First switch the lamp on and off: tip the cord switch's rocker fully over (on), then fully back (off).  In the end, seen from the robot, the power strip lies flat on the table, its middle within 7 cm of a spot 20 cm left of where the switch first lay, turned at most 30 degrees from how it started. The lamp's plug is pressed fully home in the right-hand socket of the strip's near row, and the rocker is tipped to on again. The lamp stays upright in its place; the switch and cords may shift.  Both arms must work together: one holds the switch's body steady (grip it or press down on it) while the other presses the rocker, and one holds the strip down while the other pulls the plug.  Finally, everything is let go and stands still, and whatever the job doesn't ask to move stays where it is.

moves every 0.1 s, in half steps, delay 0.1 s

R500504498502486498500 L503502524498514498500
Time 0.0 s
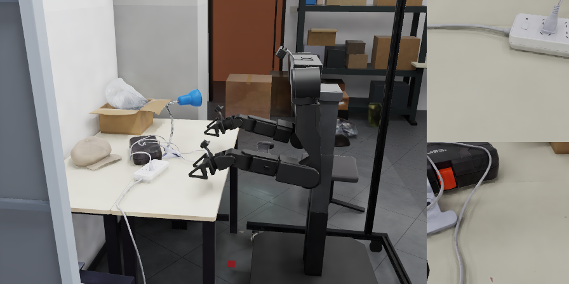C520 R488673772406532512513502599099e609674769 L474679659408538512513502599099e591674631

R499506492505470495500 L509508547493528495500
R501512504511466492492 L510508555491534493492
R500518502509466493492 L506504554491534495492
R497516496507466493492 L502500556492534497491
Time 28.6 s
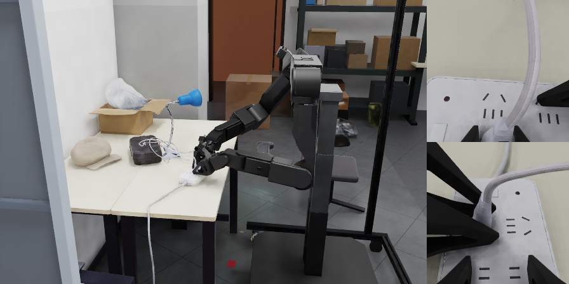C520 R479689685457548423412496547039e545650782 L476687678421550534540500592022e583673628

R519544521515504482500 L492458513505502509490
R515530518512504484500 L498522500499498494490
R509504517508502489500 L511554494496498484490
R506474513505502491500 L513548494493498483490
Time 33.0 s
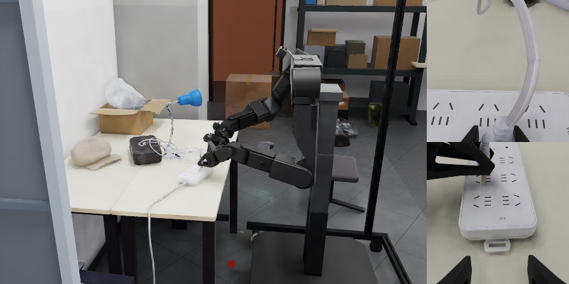C520 R495683716456543421413500549039e568648809 L483684691423551538545501589022e585674633

L512486525
L509492523
L510492525
L510494525
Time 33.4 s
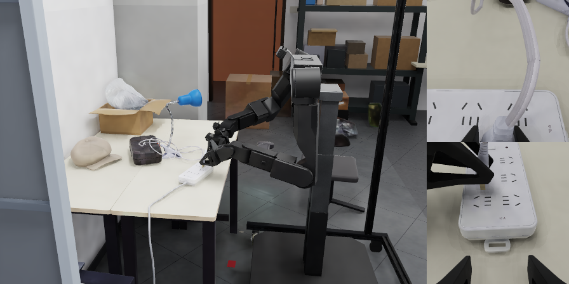C520 R495683716456543421413500549039e568648809 L484684693423551539545501589022e587675635

L509498523
L509498519
L506496515
L504494514
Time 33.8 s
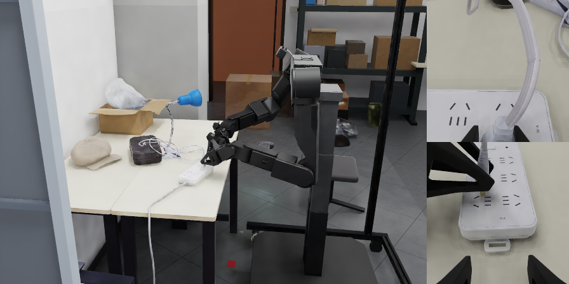C520 R495683716456543421413500549039e568648809 L485684695423550539546501589022e587675636

L502492512
L502492512
L501492510
L501494508
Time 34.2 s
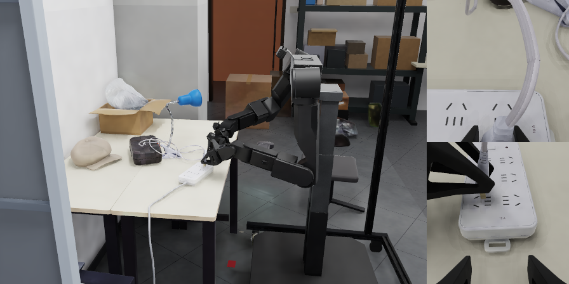C520 R495683716456543421413500549039e568648809 L485684696423550540546500589022e588675636

L501496504
L501498504
hold
hold
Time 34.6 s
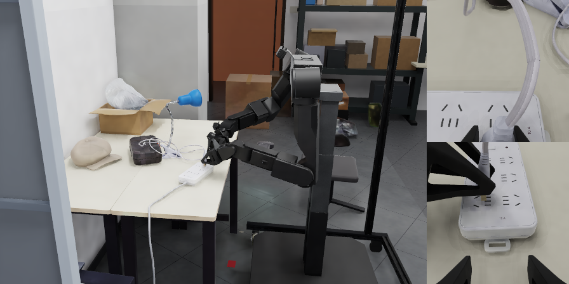C520 R495683716456543421413500549039e568648809 L486684696423550540546500589022e588675637

hold
L500502502
L498504502
L500506502
L500504502
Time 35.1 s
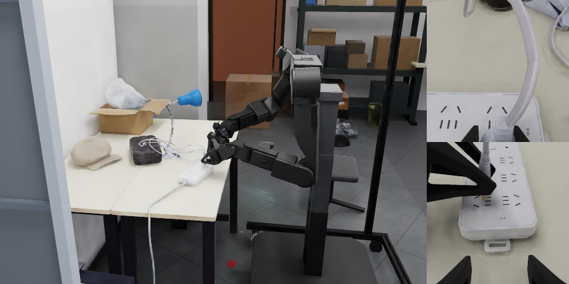C520 R495683716456543421413500549039e568648809 L485684697423549540546500589022e588675637

L500510500
L500516500
L500522500
L500524500
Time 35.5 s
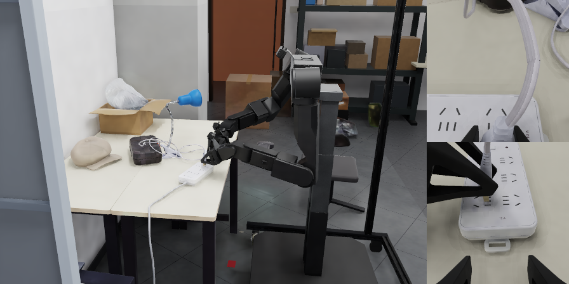C520 R495683716456543421413500549039e568648809 L485685697422548540546500589022e588675637

L500518500
L500512500
L500508500
L500508498
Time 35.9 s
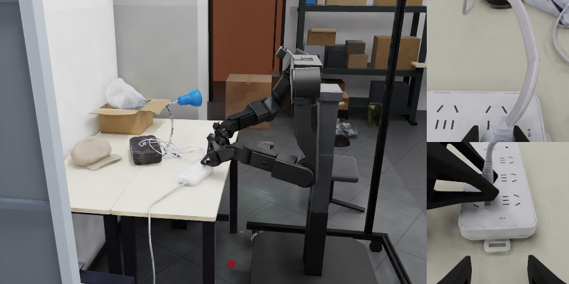C520 R495683716456543421413500549039e568648809 L485686697422549540546500589022e588675637

L500508500
L502508500
L500504500
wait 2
L506528497497502494490
L511552494495502491490
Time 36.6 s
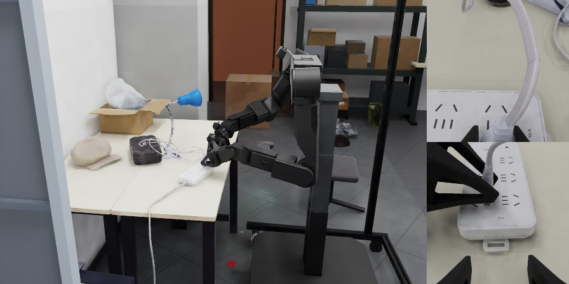C520 R495683716456543421413500549039e568648809 L485687697422549540546500589022e588675637

L515564490492502487490
L520574487491500483490
L524582486489500479490
L528594484489500477490
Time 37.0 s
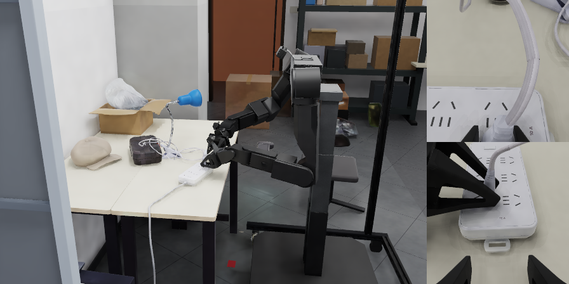C520 R495683716456543421413500549039e568648809 L485688697422549540546500589022e588675637

L528594484489500477490
L528586484489500477490
L500500500500500500490
L500500500500500500490
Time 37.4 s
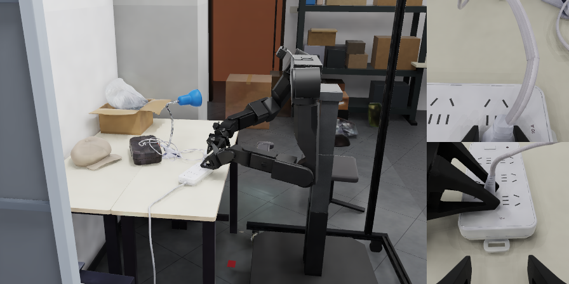C520 R495683716456543421413500549039e568647809 L485690697423549540546500589022e588675637

L502506498
L502504498
L502504500
L502504500
L502504500
L502504500
L502504500
R497498521504490499500 L502504500500500498528
R496494543508480497500 L502504498500500498528
R477492562514482498500 L503474495500500500522
R467500565516486500500 L504444489
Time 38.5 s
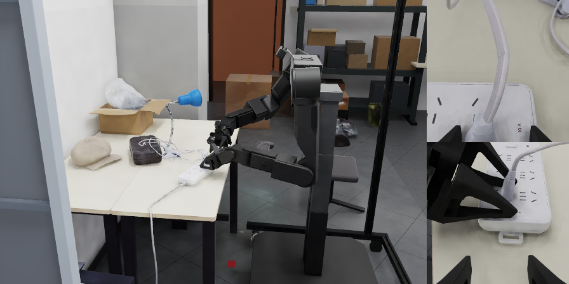C520 R496681721467546418407499537039e566643812 L486690699425552541547500588048e588675638

R480506545510488497500 L503430490
R486510540509488495500 L516418486503500508500
R484506545512488496500 L536420481501500504500
R477500548512490498500 L543420479503502506500
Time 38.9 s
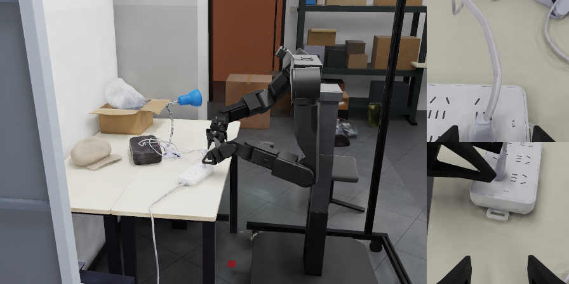C520 R496681727478552417403499525039e561636815 L491681697427555539547500588049e589675637

R478500554512486498505 L540432510498510498500
R480502559514482496505 L534446539493518491500
R475506552514492498500 L517452544498518498500
R473510563514492498500 L499448551500522502500e442500502
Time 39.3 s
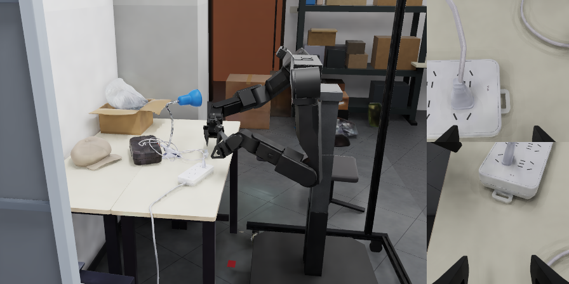C520 R494679735489557418401499513043e555629816 L499677700435564541554501584049e588675638

R484514573514480496500 L500458559497528496500
R470518587514488498500 L489462560496534501500
R462518586512496500500 L481474547498532502500
R479518562508498497500 L481490525496522503500
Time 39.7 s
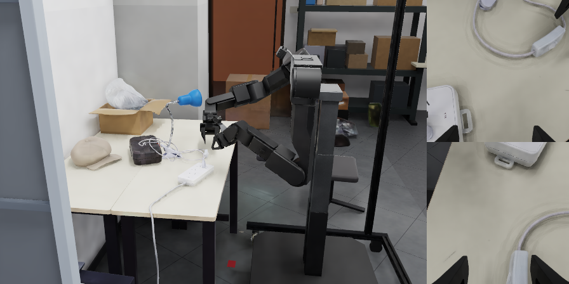C520 R493683749501563422400499498043e551624817 L500671713449567553571498570049e577675639

R478522558 L483498519494522503500
R479530564 L482496529496530501500
R484526553 L477492520496524503500
R488514530504504497500 L471492520497524505500
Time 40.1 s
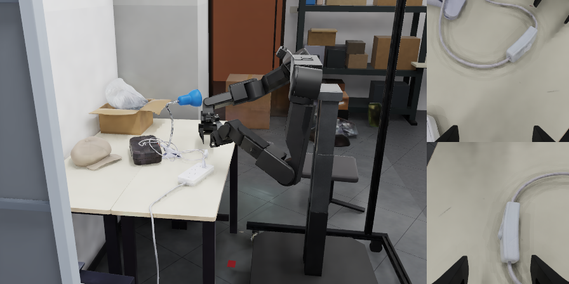C520 R491687759501562422400501499043e550621817 L497672718459569559582499558049e566673638

R490502514 L480498531496532501500
R489500508e488480500 L470500533494534503500
R489502508e486478500 L468498529496536503500e407462483
R493498507 L471510522496536501500e410458479
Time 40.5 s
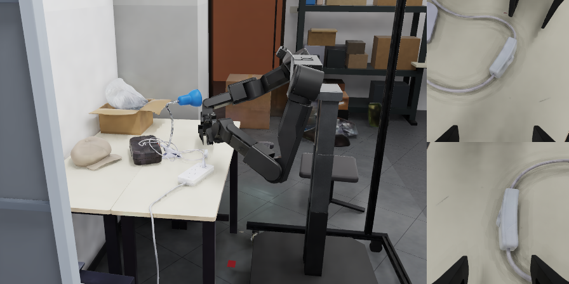C520 R491688760502563423400501498043e549620817 L496673727477570567594498535049e553668638

R493500507 L466518515494534503500
R496500503 L469526513496534501500
L469530509496534501500
L469534498496530501500
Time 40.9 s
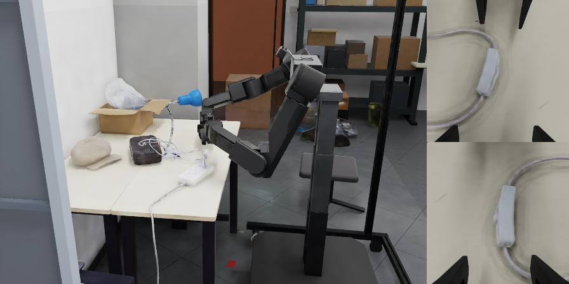C520 R490688760501564423400501499043e548619817 L493678732495571570600500508049e539661637

L469532492496524501500
Re494484503 L474528490498520498500
Re494484503 L478512489498510500500
R503502508 L478506489498506502500
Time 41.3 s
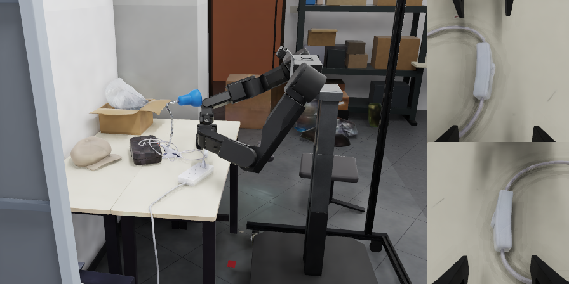C520 R490687760501563423400501499043e547618817 L490684732506572569600498493049e531656638

R501502504 L485502494500510502500
L478508491498510502500
L479504495501510504500
L483504496501510504500
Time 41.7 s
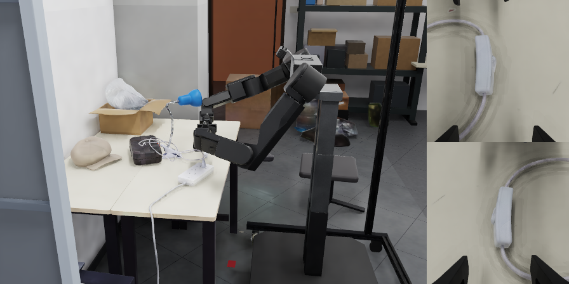C520 R490687760501563423400501499043e547617817 L489687732511572569599498486049e527653639

L484504498500512502500
L484498498498508502500
L484490502
L495484507
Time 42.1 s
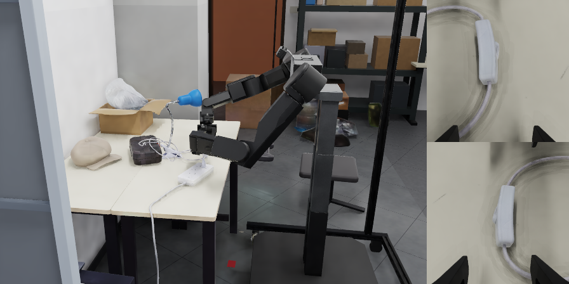C520 R490688760501564423400501499043e547617817 L487689730514573567598498481049e524650639

L495484507
L495484507
L495486507
L497488507
L501494504
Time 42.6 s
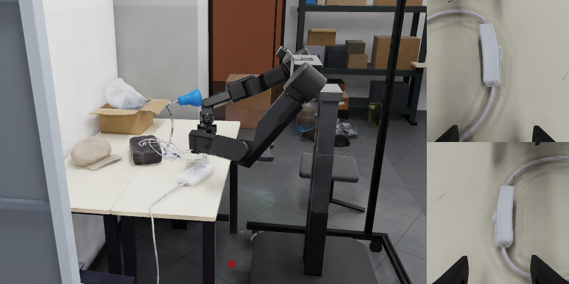C520 R490688760501564423400501499043e547617817 L487688731514573567598499481049e524650640

L500496502
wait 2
R501506490 L502508516
R499514480 L505520532502500502500
R502520471 L508526543
R503522465 L506532540
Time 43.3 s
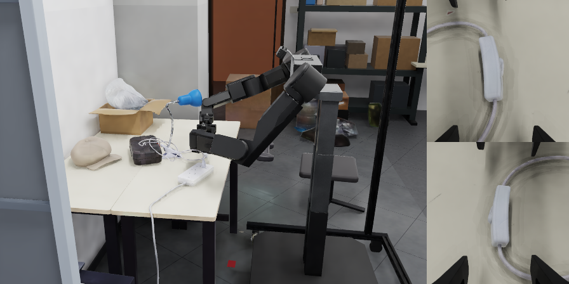C520 R489688760499564423400499500043e546617816 L488690737514571569598501479049e523650643

R506526461 L501534532
R509526464 L500530528
R506520475 L501522520
R506520475 L501516506498498500493
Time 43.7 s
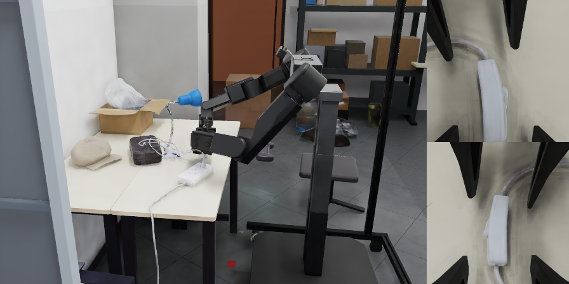C520 R489691755500564423400499500043e545620814 L489694744514571569598500479049e523650649

R504520475 L497510496498498500493
R508522473 L497508494498498500495
R509516476 L499508494
R507514481 L499508494498500498490
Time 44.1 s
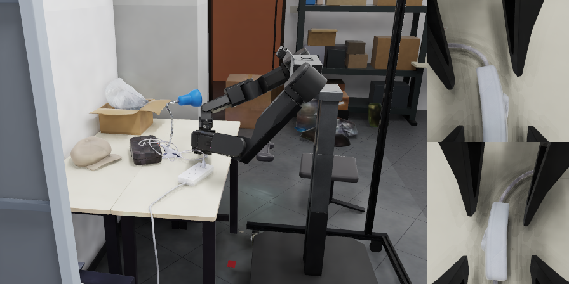C520 R488693752500564423400499500043e544621812 L488694744513571569598501480042e522650650

R505514481 L499508494498500498490
R507516477 L497506494498498500495
R506518473 L497502496
R507514479 L499502496
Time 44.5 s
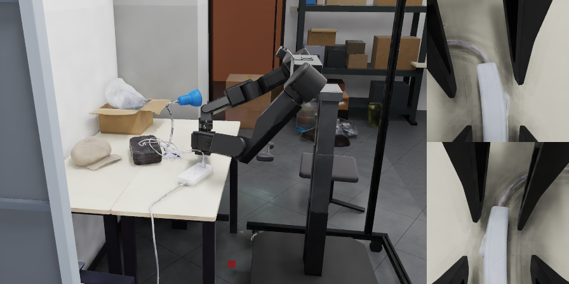C520 R488695750500564423400499500043e544622811 L488695744513572568598501480031e522650650

R508512485 L499502496500500500476
R509510491 L502502498500500500476
R509510491 L500500500500500500488
R509508491 L502502500500500500493
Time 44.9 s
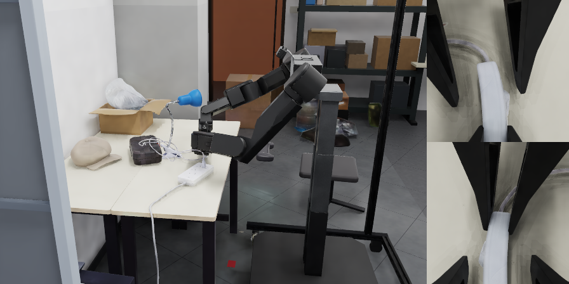C520 R488695750500564423400499500043e543623810 L488695744513572568598501480014e522650650

R507508491 L500502498500500500493
R507506491 L500500500500500500493
R501502494
hold
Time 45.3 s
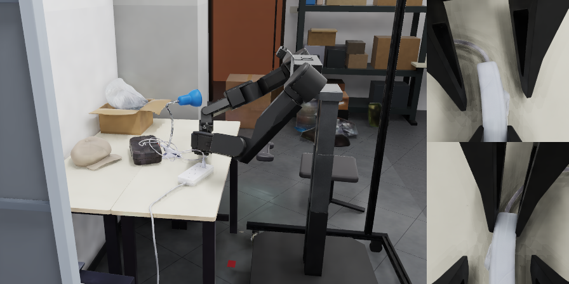C520 R489696749501564423400500499043e543623810 L488695744513572568598501480014e522650650

hold
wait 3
R492502497502500502484 L506500499
R481502493502500502484 L512500498
R477498493500500502492 L518498497
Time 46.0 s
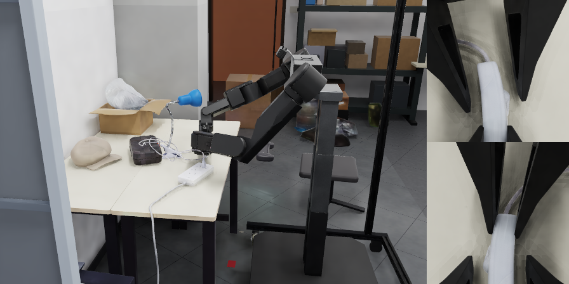C520 R489697748501564423400501500026e543624809 L488695744512573568598502480014e523650650

R474498502 L526500498
R475494508 L526502500
R475492512505500503500 L522500501503504495490
R478492515505502505500 L523500503503504495490
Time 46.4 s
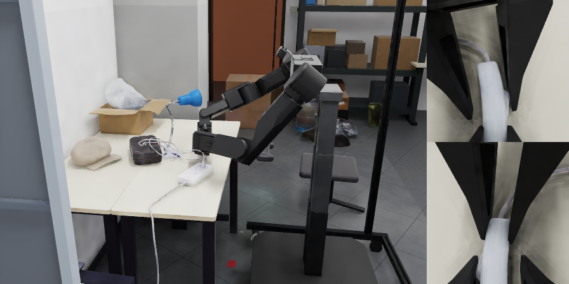C520 R488697746503561421400503498029e541624807 L488695743510573567598502482014e524651649

R477492520507502505500 L521502503503504495490
R479492523505502505500 L521500503505504495490
R479492525505502505500 L520500501503504495490
R478492529507504507500 L516502500
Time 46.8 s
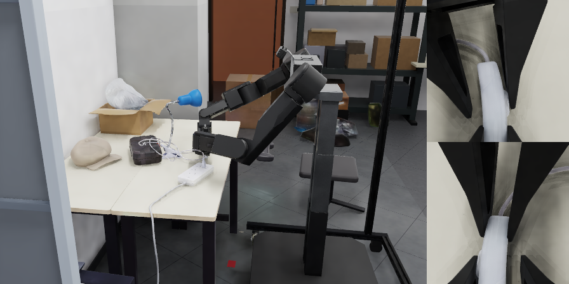C520 R489698746504562421400504497029e540624806 L489695742512573568598501482014e524652648

R476490532507504507500 L512502498
R481490533505504507500 L508502499
R483490539505504507500 L504500499
R505488548507504507507 L482500505
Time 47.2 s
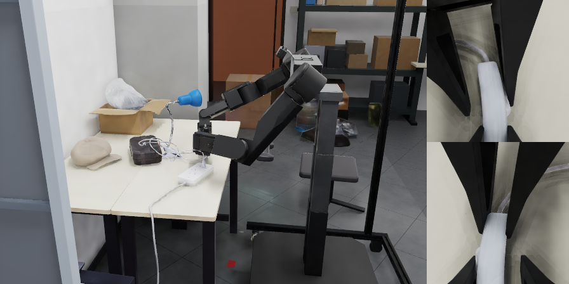C520 R489698747505561421400504497029e541623808 L490695742512572568598501481014e524651649

R524486553507504507507 L459502508
R519484544503506504500 L458504502
R516492514 L468502503494496503490
R502468500498496502507 L488502498496496503521
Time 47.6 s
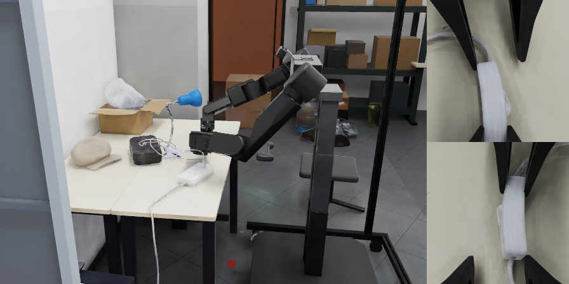C520 R490696756499565424400501502035e546621814 L487695744515570569598500478014e521648650

R495442509498496502507 L491500493496496503521
R491446507 L490494497498496502516
R482436527501500506509 L494486501500498502508
R490428532499500504508 L492476501500498502506
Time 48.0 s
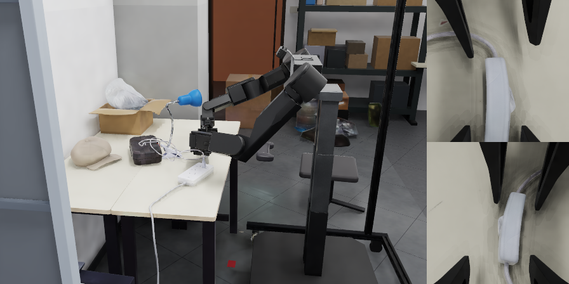C520 R491690757502564423400503500044e547618816 L487695743515572567598500479036e521649650

R489420538499498506505 L490470501
R490444526501500506500 L494460485
R489470508 L500456470
R499486496 L495468466
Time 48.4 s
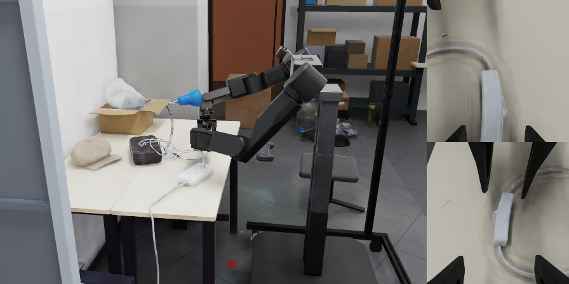C520 R490681762500564424400502501049e548614819 L489688742515572568598500478039e522649649

R499488496e494480503 L488474471500496502511
R499488496e494478503 L487470480502496502511
R504490501502494502500 L483470480501496504506
R499490506 L483476478
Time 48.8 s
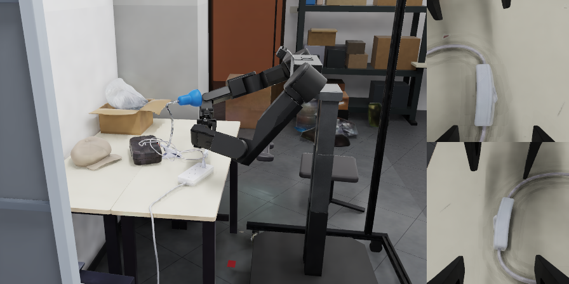C520 R490680760501563423400501500049e547612819 L490683739515572568598500478049e523650645

R499498506 L483482482
L484482484
L482482485
L481482483
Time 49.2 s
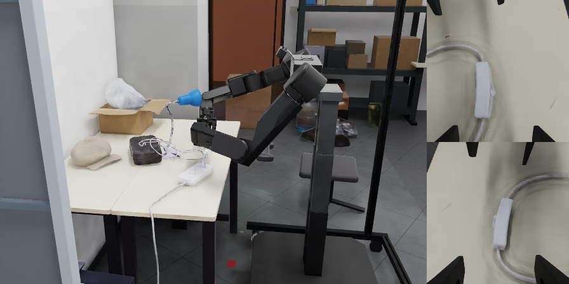C520 R490679761500564423400500500049e547612820 L490681737516572568597500478049e523650643

L479480483
Re494486501 L480484487
Re494486501 L480488491
L481492493
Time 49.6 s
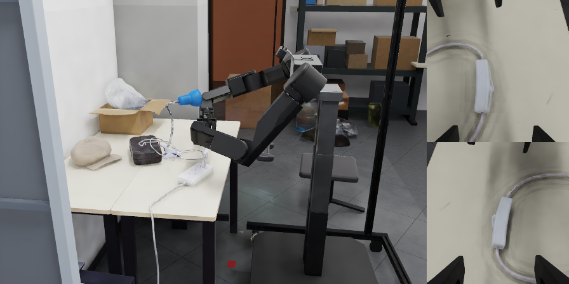C520 R490680762501565424400500499049e547611819 L490679736515572568597500478049e523650642

R500498498 L481492493
L481492493
L482492490
L487494492
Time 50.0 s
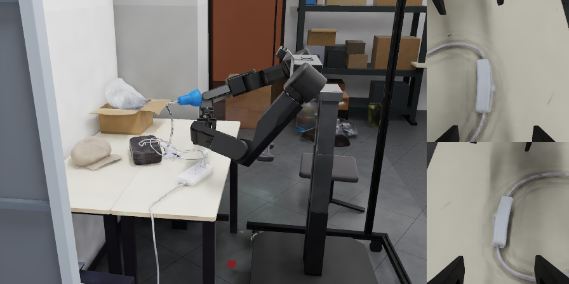C520 R490680762501564424400500499049e547610820 L489679735515572568598500479049e523650642

L489494496
L494494501
L494494501
L496496501
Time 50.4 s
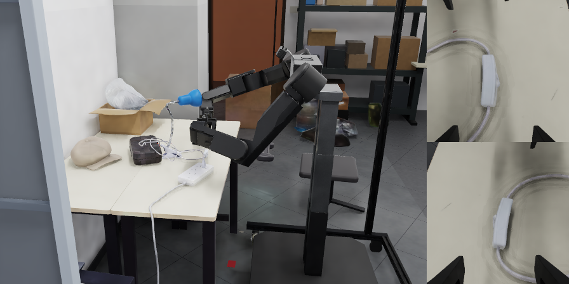C520 R490680761501564423400500499049e547610820 L488679735514572568598501480049e523650641

L498498500
hold
hold
hold
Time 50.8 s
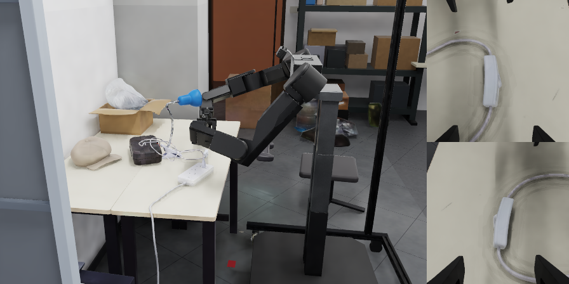C520 R490680761501564423400500499049e546610820 L488679735514572568598501480049e523649641

hold
hold
hold
hold
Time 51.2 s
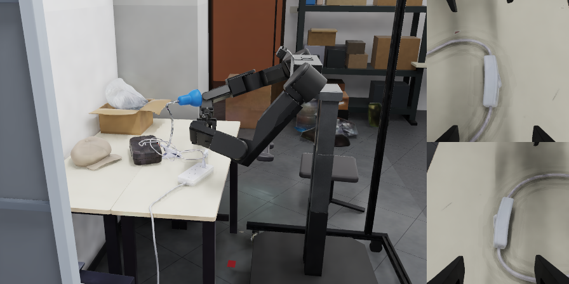C520 R490680761501564423400501499049e547610820 L488679735514572568598501480049e523649641

hold
hold
hold
hold
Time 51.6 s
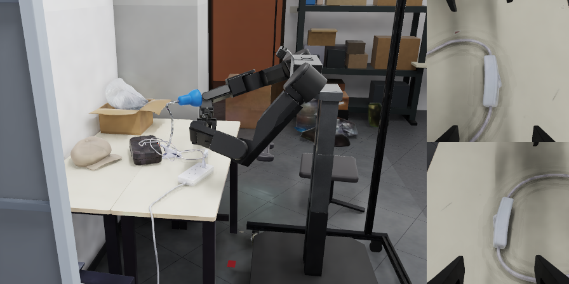C520 R490680761501564423400500499049e546610820 L488679735514572568598501480049e523649641

hold
hold
hold
hold
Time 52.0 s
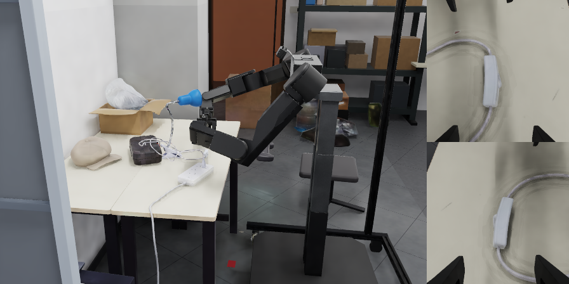C520 R490680761501564423400500499049e547610820 L488679735514572568598501480049e523649641

done
